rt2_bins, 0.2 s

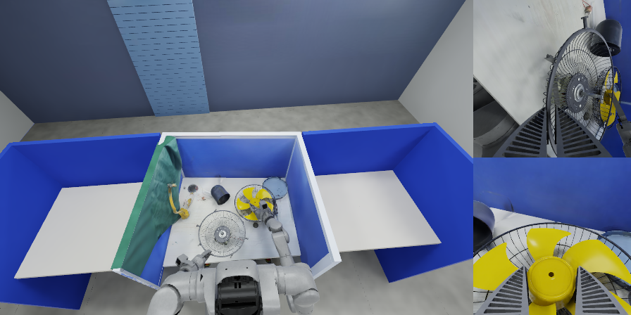R 559 -144 80, 79 25 -55, 30 -95 0, 73. L 230 166 124, 59 -37 -72, 61 -39 69, 10. Camera -115 -13 1421, 63 -1 -77, -5 -100 -3

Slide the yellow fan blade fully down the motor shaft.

0 127 128 152 128 128 128 115 128 129 129 128 128 128 248
